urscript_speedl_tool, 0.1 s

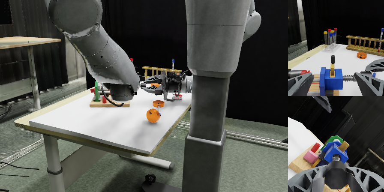R 5 310 1048, -100 0 -2, -2 -62 79, 28. L -74 247 967, -2 16 99, 100 2 2, 54. Camera 389, 0 32 95, 100 0 0

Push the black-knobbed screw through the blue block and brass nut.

speedl(in_tool([0.001, -0.002, 0.016, 0.00, 0.00, 0.00]), a=5) # right
rq_move(255) # right
speedl(in_tool([0.000, 0.000, 0.000, 0.00, 0.00, 0.00]), a=5) # left
rq_move(77) # left
